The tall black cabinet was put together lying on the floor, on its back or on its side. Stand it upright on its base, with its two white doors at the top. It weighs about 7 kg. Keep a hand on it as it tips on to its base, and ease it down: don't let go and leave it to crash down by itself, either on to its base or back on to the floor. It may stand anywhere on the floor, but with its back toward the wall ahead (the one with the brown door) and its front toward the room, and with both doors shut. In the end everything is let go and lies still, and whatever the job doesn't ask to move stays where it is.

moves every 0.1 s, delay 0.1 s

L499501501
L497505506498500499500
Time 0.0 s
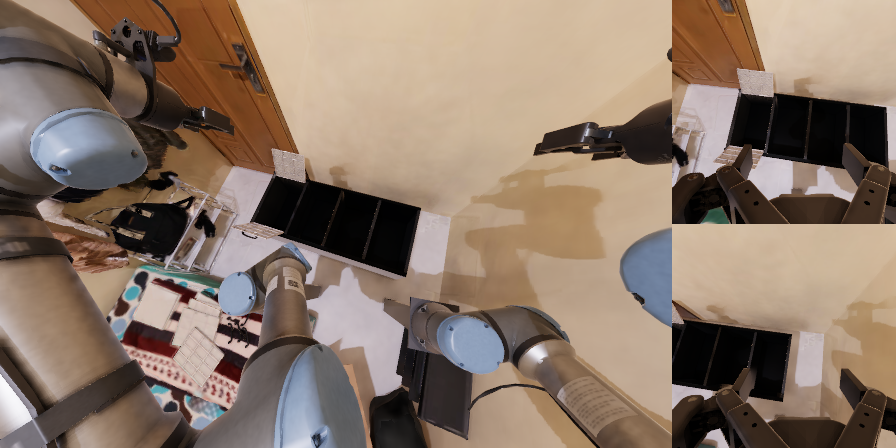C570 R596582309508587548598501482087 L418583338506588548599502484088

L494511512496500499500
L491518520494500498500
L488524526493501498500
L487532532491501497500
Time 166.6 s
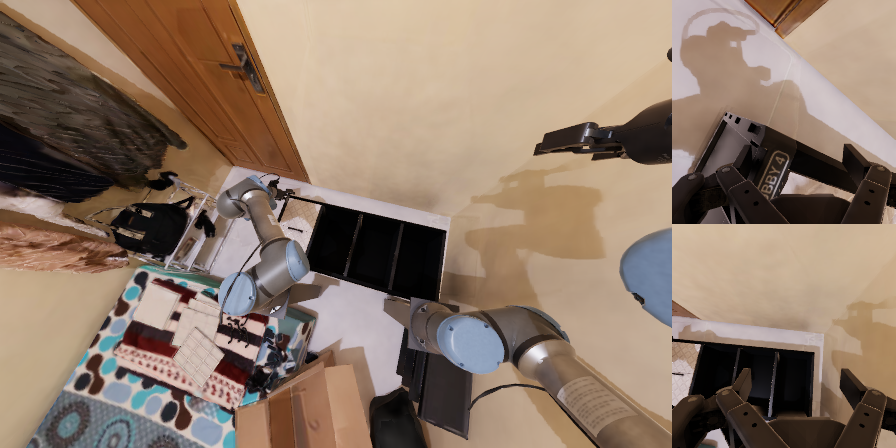C570 R596582309508587548598501482087 L378823420541587528586453521088

L503500505
L504500505
L504500505
L504500505
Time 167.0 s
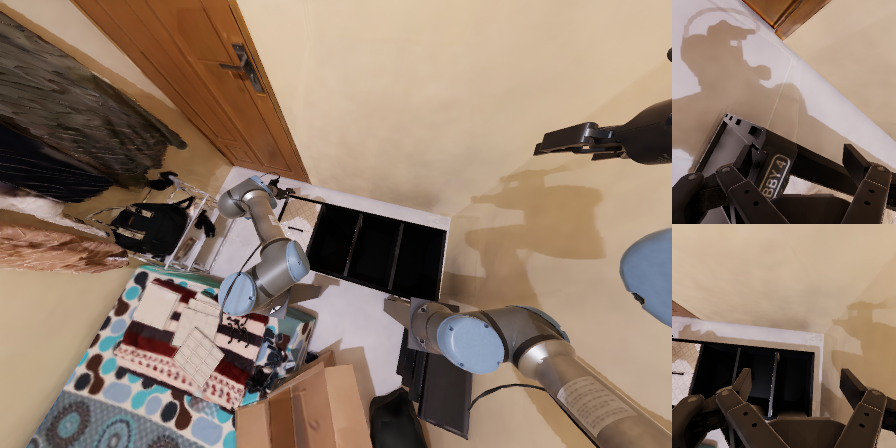C570 R596582309508587548598501482087 L379822422541587528586453521088

L504501505
L505501504500501499500
L505501505
L506501504
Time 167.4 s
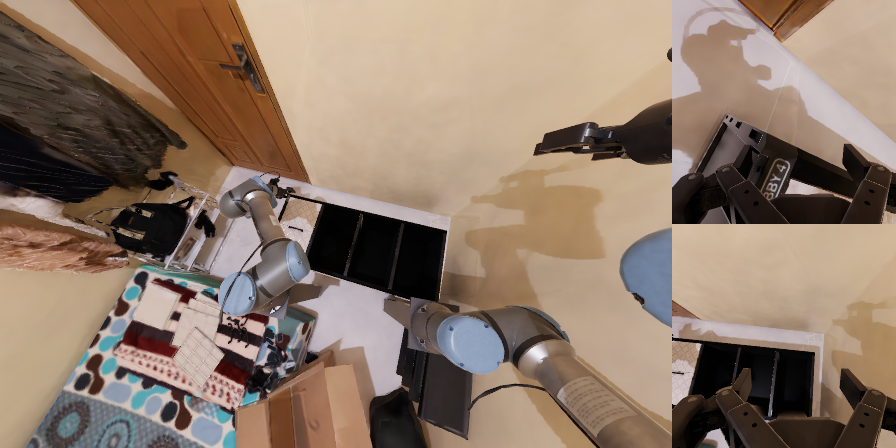C570 R596582309508587548598501482087 L379822423541587528586452520088

L506501505
L507501505500501500500
L507501507
L508501508500502500500
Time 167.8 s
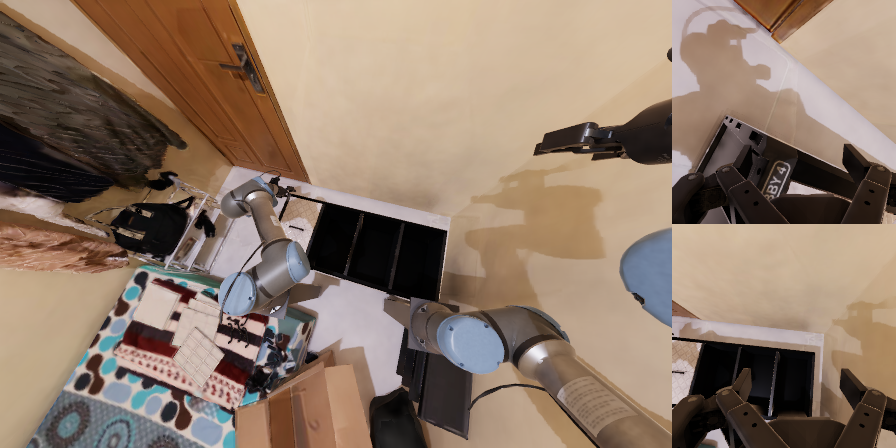C570 R596582309508587548598501482087 L380822425542587528586452520088

L508501508
L508501509
L509501509500501499500
L509501509
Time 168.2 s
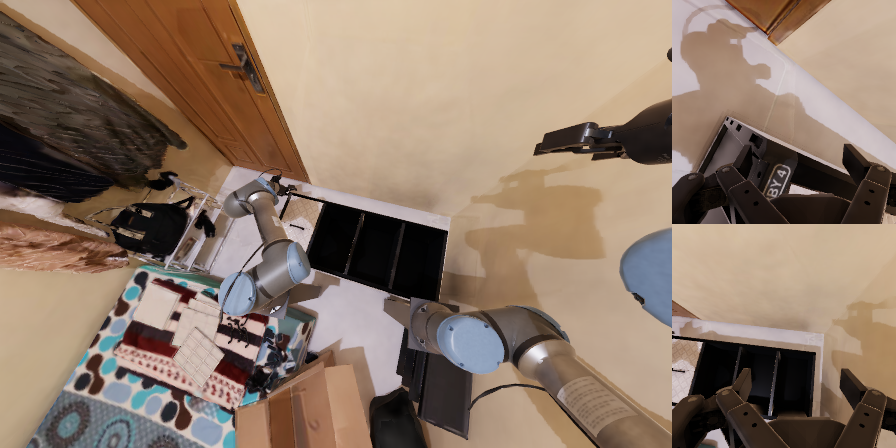C570 R596582309508587548598501482087 L382822429542587527586453518088

L507501506
L506501505500501499500
L506501505
L507501506
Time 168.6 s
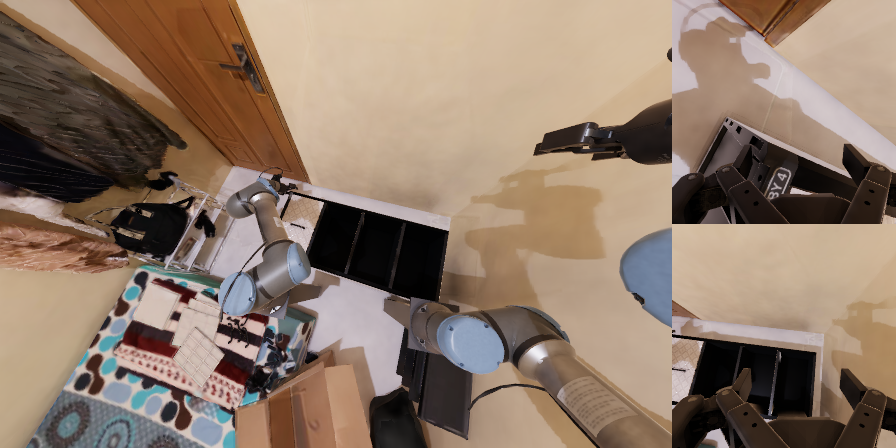C570 R596582309508587548598501482087 L383822431543586527586452518088

L507501505500501500500
L507501505
L507501504
L507501504500501499500
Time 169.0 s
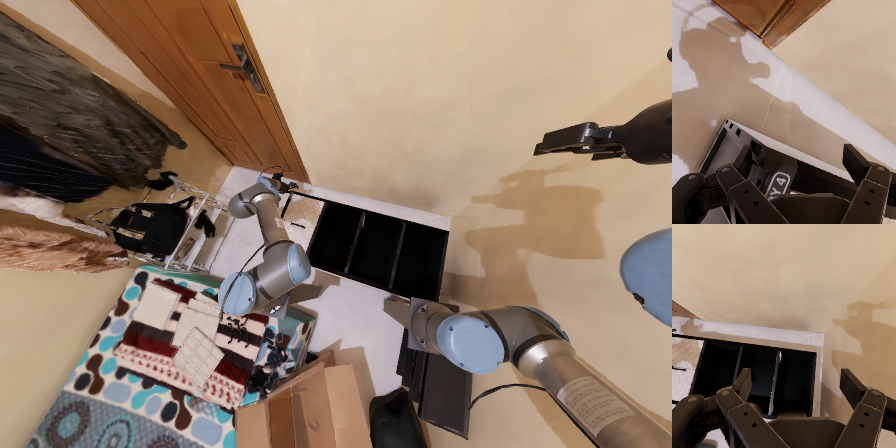C570 R596582309508587548598501482087 L384822433542587527586452517088

L506502502
L506502503
L506502502
L506502502500501500500
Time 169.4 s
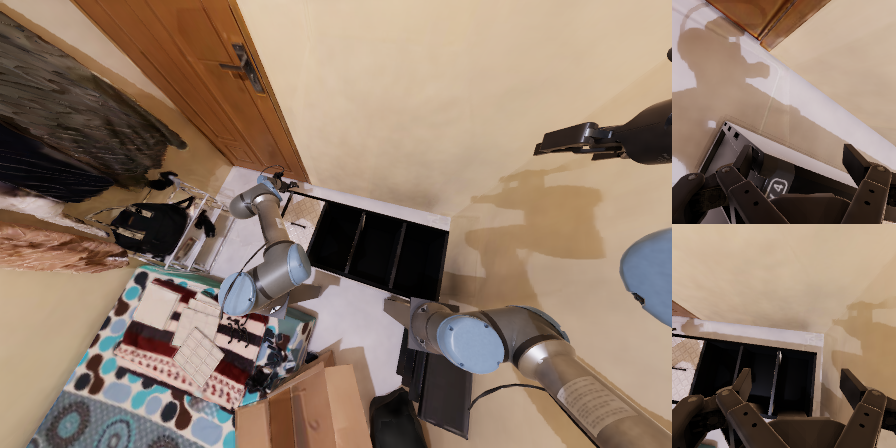C570 R596582309508587548598501482087 L385822435543586527586452517088

L506501501
L506501501
L506501501
L506502502
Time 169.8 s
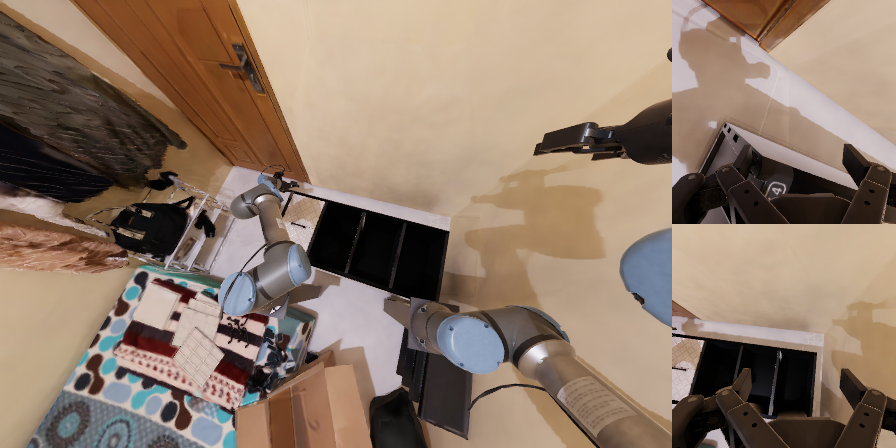C570 R596582309508587548598501482087 L386822435543587526587453516088

L506502502
L505502501
L505502501
L506502501500501499500
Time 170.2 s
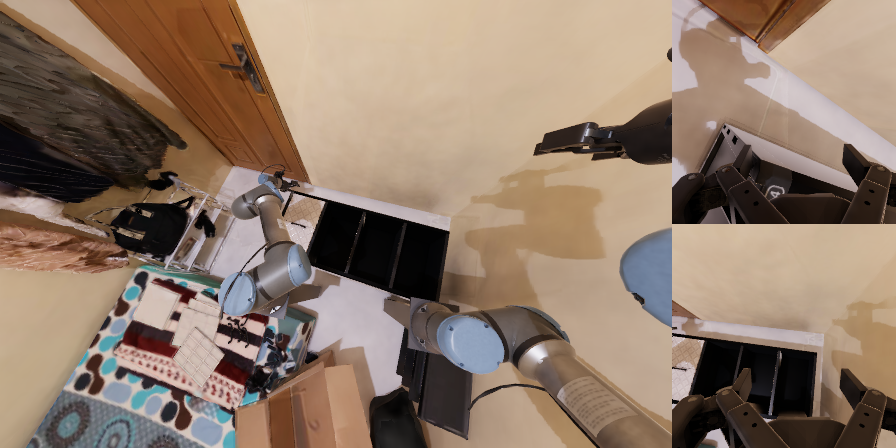C570 R596582309508587548598501482087 L386822437543587526587453516088

L506502501
L505501500
L506501501
L506501501
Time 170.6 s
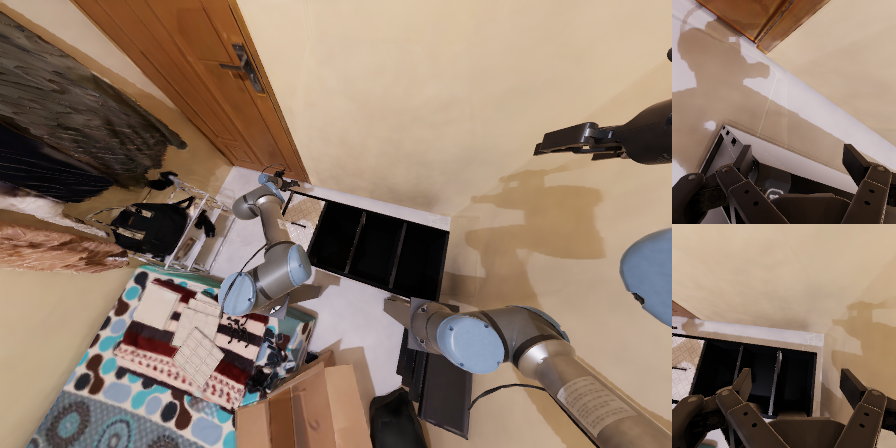C570 R596582309508587548598501482087 L387822437543586526587452515088

L505501501
L504502499
L504502499
L504502499
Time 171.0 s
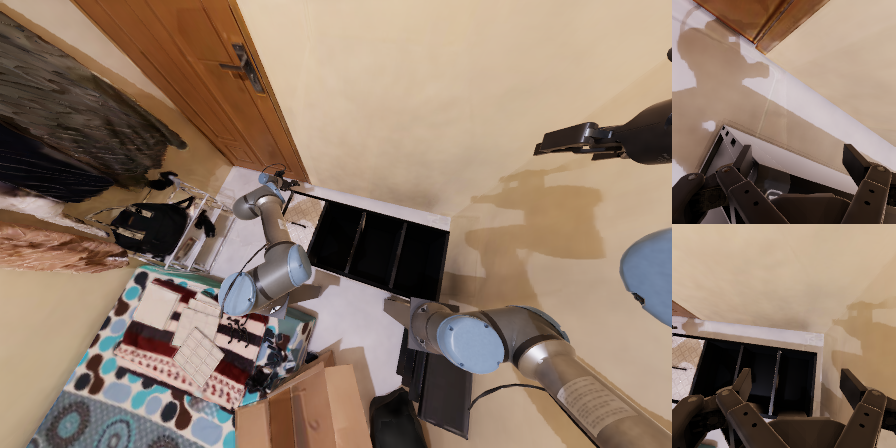C570 R596582309508587548598501482087 L387822438543586526586452515088

L504502499
L504502498
L504502498
L504502498
L504502498
L504502498
L504502498
L504502498
L504502498
L501501499
L498501500
L493497500
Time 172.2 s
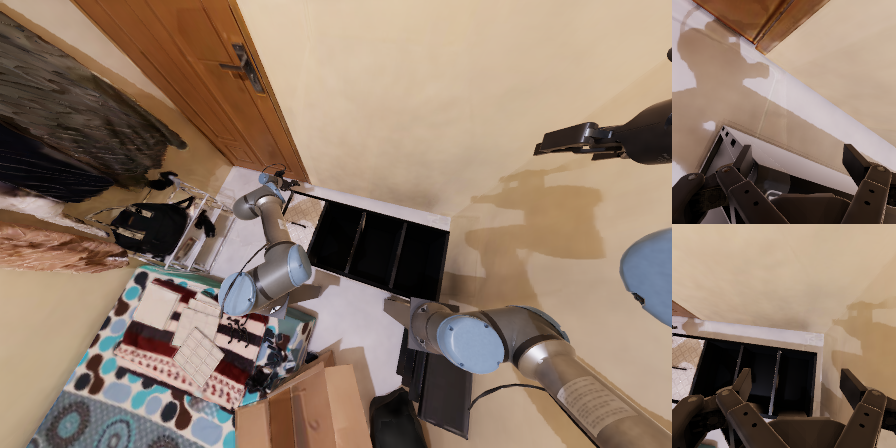C570 R596582309508587548598501482087 L387822438543586526586452515088

L488494500
L490494499
L493491499
L495488497
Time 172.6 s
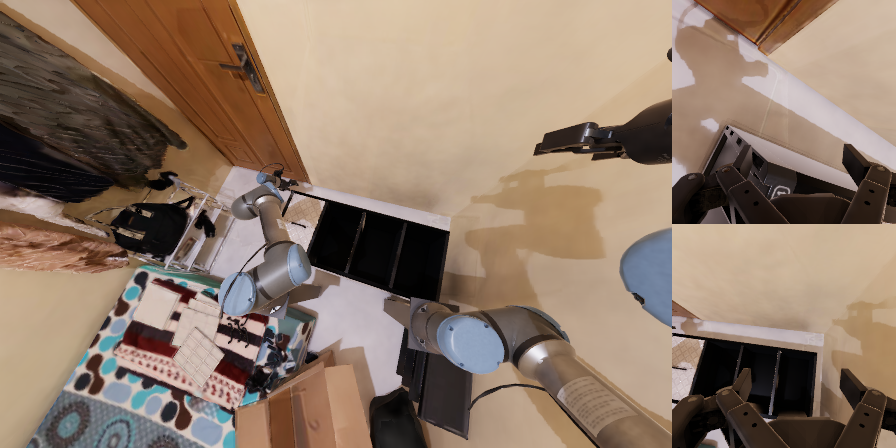C570 R596582309508587548598501482087 L384821438544586526586452515088

L493484496
L493483496
L493484496
L495489498
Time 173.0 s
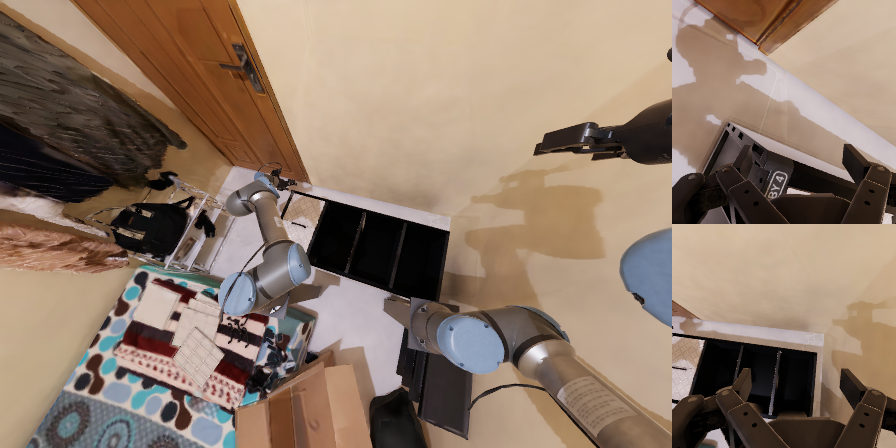C570 R596582309508587548598501482087 L383816436544586526586452515088

L497490496
L498489493
L498486491
L497485492
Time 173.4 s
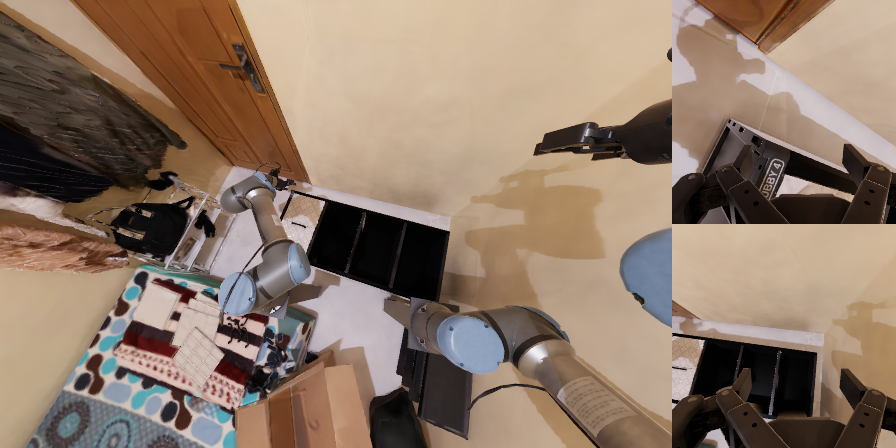C570 R596582309508587548598501482087 L382812433544586526586452515088

L498485491
L498485491
L498485491
L498489494
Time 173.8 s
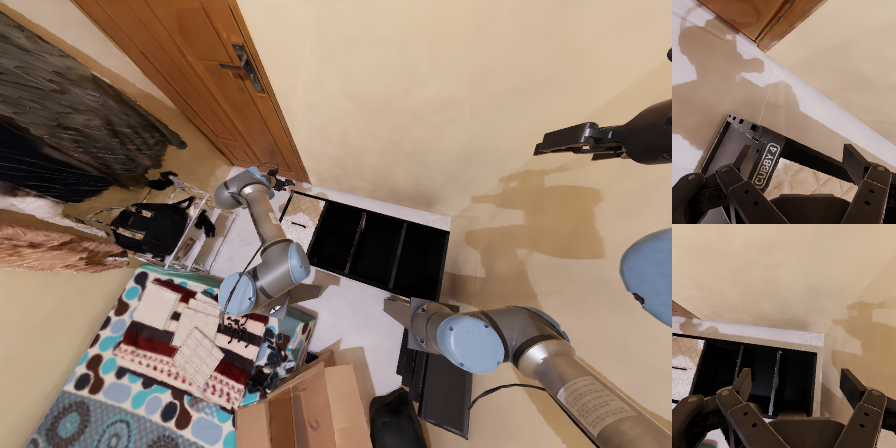C570 R596582309508587548598501482087 L382807430544586526586452515088

L498494497
L498498501
L499499501
hold
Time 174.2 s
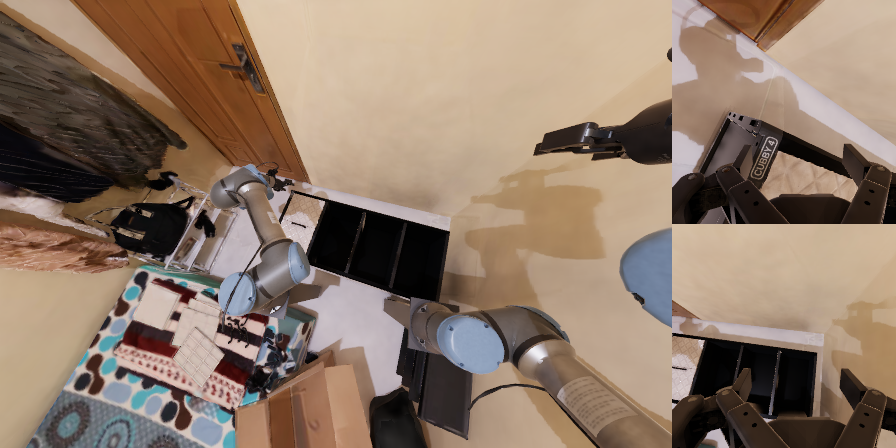C570 R596582309508587548598501482087 L381805429544586526586452515088

hold
L497498496499500500500
L490496484498500499500
L483492465496500499500
L477487447494499497500
L477481433493498497500
L480476422492498495500
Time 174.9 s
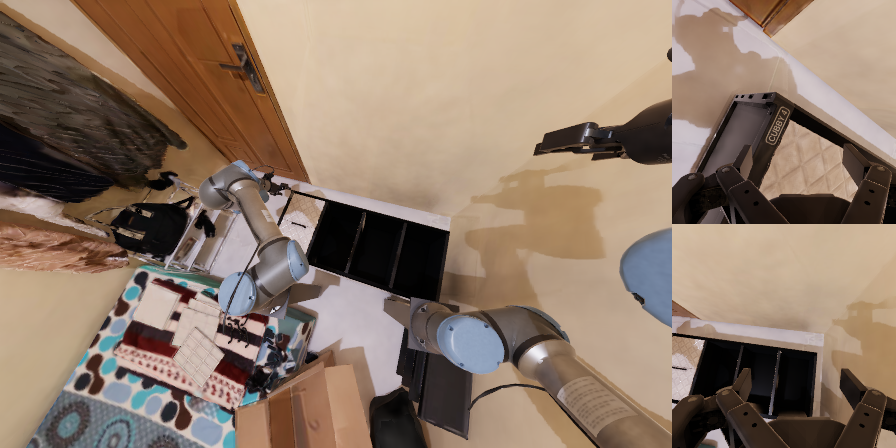C570 R596582309508587548598501482087 L374801412546586521584450519088

L487471416493498495500
L494468415493498494500
L501467420494498494500
L506468430495498494500
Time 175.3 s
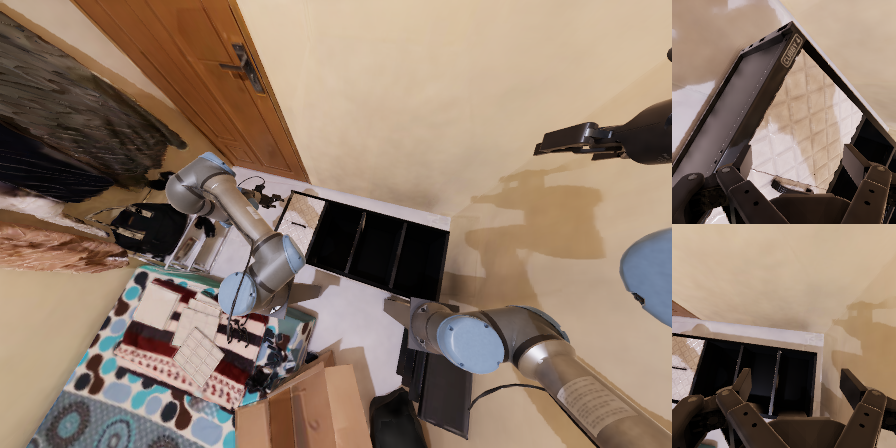C570 R596582309508587548598501482087 L372792385551585515581447525088

L508473445496499495500
L506482465498499497500
L503492485
L501498496
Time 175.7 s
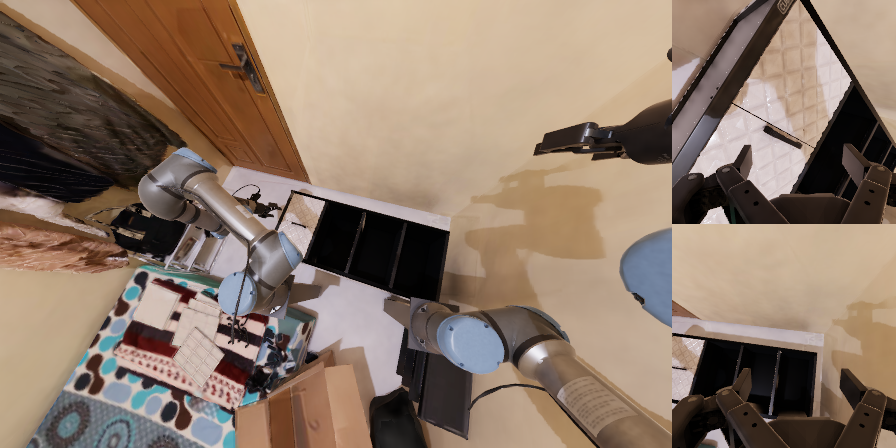C570 R596582309508587548598501482087 L374783367556582512577444529088

L500500501
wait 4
R499501503
R497505511499499500500
R492512524498497500500
R488520537497495500500
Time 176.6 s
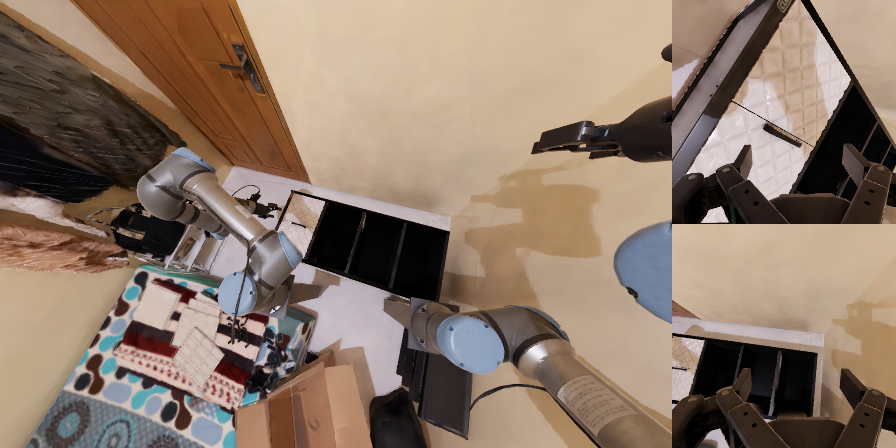C570 R595583311508588547599501483087 L374783367556582512577443529088

R484528548497494500500
R480538557496493499500
R476549563495492499500
R473559567495490499500
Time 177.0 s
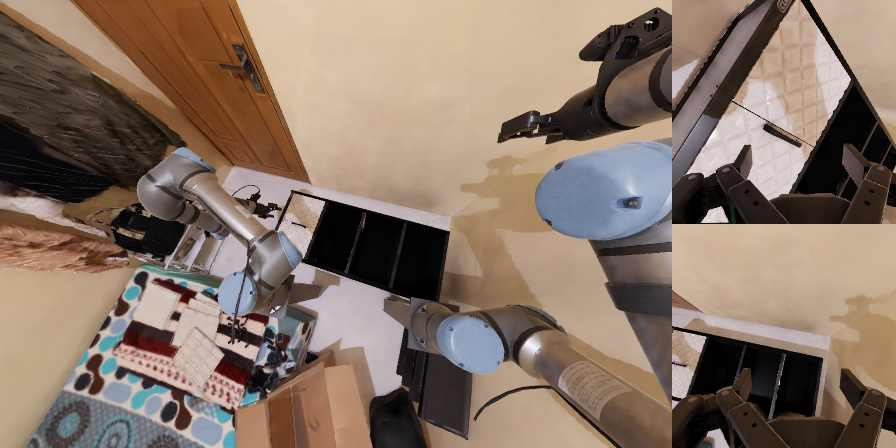C570 R588596332504590543600499492087 L374783367556582512577443529088

R471571568494489500500
R468582567494489500500
R466593564493489500500
R466603558494488500500
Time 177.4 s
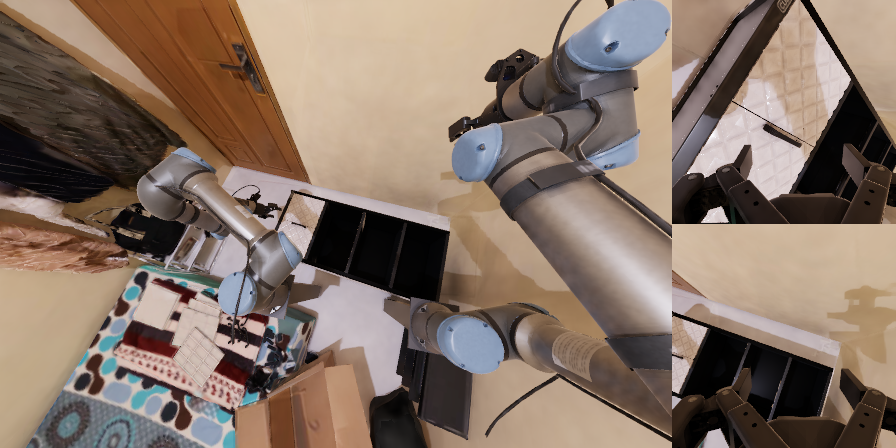C570 R577624357499593537600499505087 L374783367556582512577443529088

R466612549493487500500
R467619539493487500500
R468623528493487501500
R471626516494487501500
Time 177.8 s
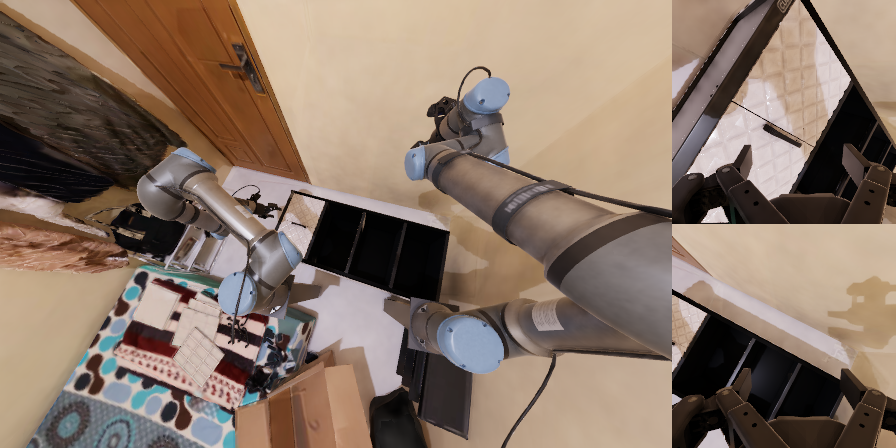C570 R565666372494596528598500521087 L374783367556582512577443529088

R473625504494488501500
R476623493494488500500
R480617484494489501500
R484610476494489501500
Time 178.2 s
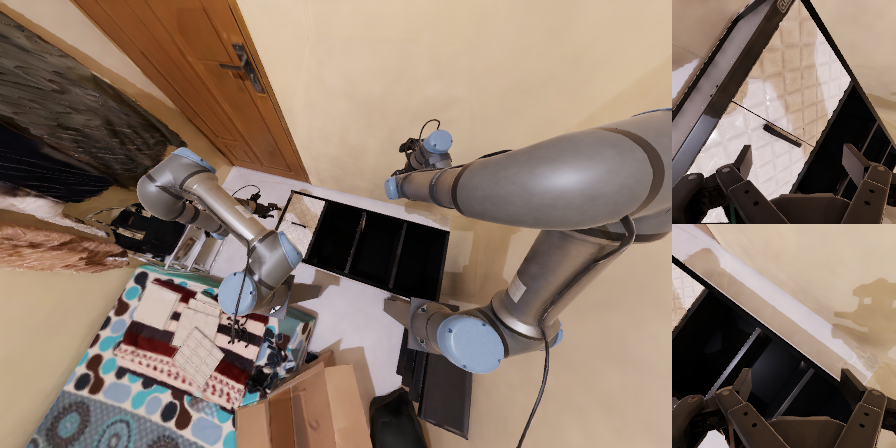C570 R557705373489597521594503534087 L374783367556582512577443529088

R487600470495490501500
R490589467495491501500
R493577465496492501500
R495565467496494501500
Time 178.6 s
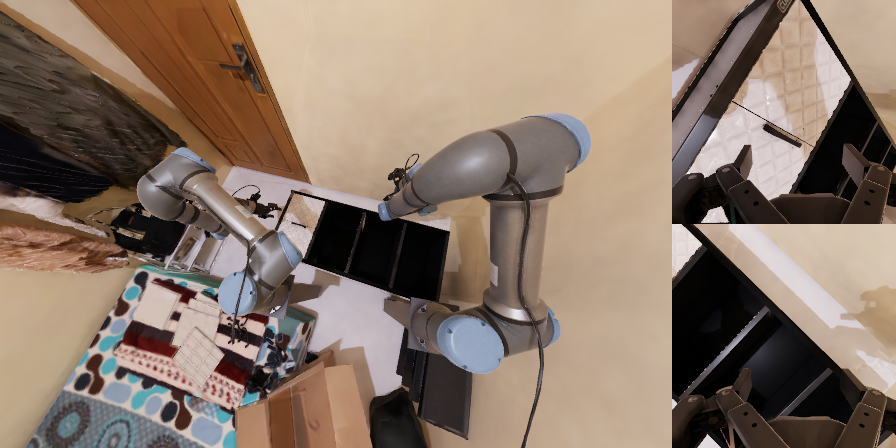C570 R552744361486598512589507546087 L374783367556582512577443529088

R496551472497495501500
R498537478498496501500
R499522486499497501500
R499510493
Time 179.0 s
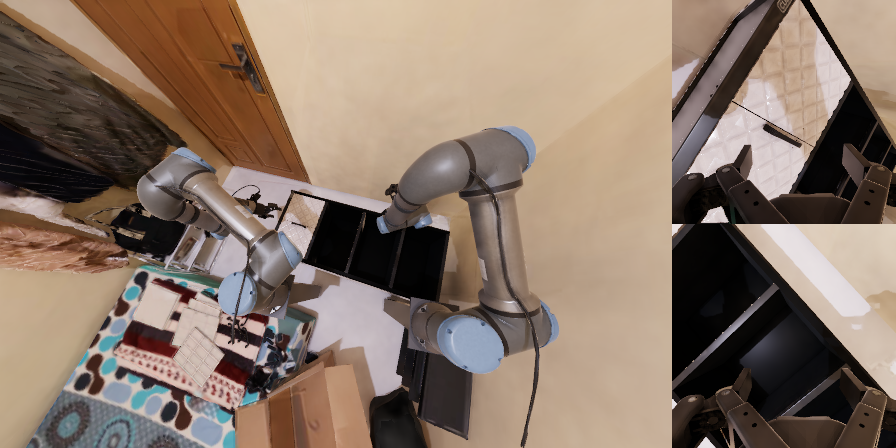C570 R552758353484598509586509550087 L374783367556582512577443529088

R499503498
hold
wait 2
R495504498500499500500
R482513495501496500500
